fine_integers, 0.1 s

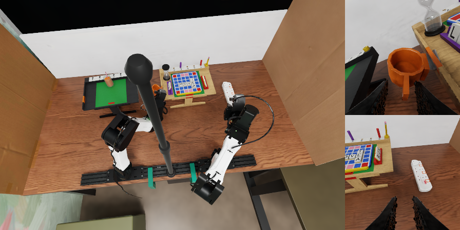R 245 -341 250, 91 -11 -41, -11 -99 1, 19. L 422 55 160, 98 7 -18, -3 -87 -49, 31. Camera -194 -10 1011, 48 -3 -88, -10 -99 -2
24465,-34062,25021,25775,-1420,16680,1901,42218,5452,15960,-21097,4815,-17302,3125

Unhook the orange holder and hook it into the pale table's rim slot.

24485,-34066,25041,25773,-1413,16686,1894,42451,5182,15460,-21172,5155,-17109,3176
